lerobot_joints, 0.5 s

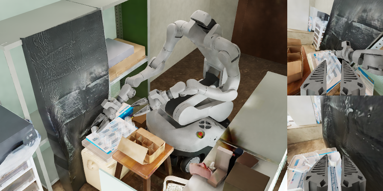R joints -33 -12 -21 -82 32 -39 -24, 720 -166 -14, 79 0 -62, 0 -100 0, 59. L joints 70 7 18 -137 -30 52 15, 495 -34 126, 77 -44 -45, -31 -89 34, 62. Camera 1290 1246 1272, -46 -68 -56, -83 56 0
{"right_j1.pos": -33.1, "right_j2.pos": -12.3, "right_j3.pos": -21.2, "right_j4.pos": -81.8, "right_j5.pos": 31.6, "right_j6.pos": -39.2, "right_j7.pos": -24.1, "right_grip.pos": 49, "left_j1.pos": 70.1, "left_j2.pos": 7.2, "left_j3.pos": 18.5, "left_j4.pos": -137.0, "left_j5.pos": -29.8, "left_j6.pos": 51.9, "left_j7.pos": 14.9, "left_grip.pos": 52}

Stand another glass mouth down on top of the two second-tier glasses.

{"right_j1.pos": -32.6, "right_j2.pos": -12.1, "right_j3.pos": -21.3, "right_j4.pos": -80.4, "right_j5.pos": 31.5, "right_j6.pos": -38.1, "right_j7.pos": -23.5, "right_grip.pos": 32, "left_j1.pos": 74.1, "left_j2.pos": 5.6, "left_j3.pos": 2.9, "left_j4.pos": -139.4, "left_j5.pos": -44.7, "left_j6.pos": 54.1, "left_j7.pos": 3.3, "left_grip.pos": 52}
